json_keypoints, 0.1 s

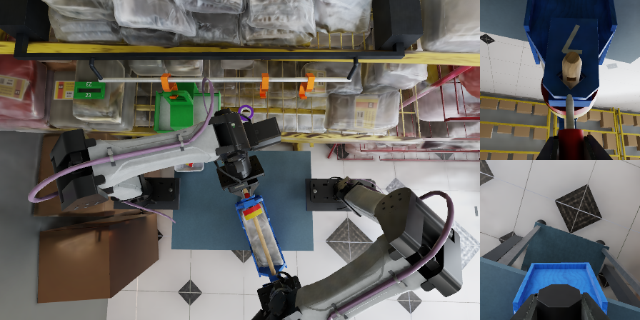R -263 -102 102, -22 -8 -97, -33 94 -1, 22. L -7 -10 155, -61 -19 -77, 34 -94 -3, 13. Camera 0 -4 775, 13 2 -99, 1 -100 -2
{"right": {"points": [-236.7, -91.5, 218.6, -256.4, -121.4, 102.2, -270.4, -81.8, 102.0]}, "left": {"points": [66.2, 12.8, 247.1, -1.2, -26.0, 154.2, -12.6, 5.4, 155.3]}}

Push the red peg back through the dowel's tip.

{"right": {"points": [-236.7, -91.5, 218.6, -256.7, -120.5, 102.2, -270.0, -82.8, 102.0]}, "left": {"points": [67.9, 8.6, 240.0, -2.4, -21.9, 147.2, -9.2, -3.1, 148.3]}}
